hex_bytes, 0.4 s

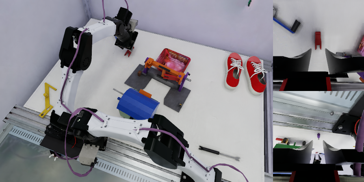R -142 751 269, 2 99 13, -99 0 15, 39. L -46 750 751, 26 84 47, 90 -4 -44, 53. Camera 800, 1 85 53, 100 -1 0

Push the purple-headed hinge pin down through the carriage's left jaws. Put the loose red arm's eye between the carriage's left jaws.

8077E78C08078017FF9218278008BE8127507FB689
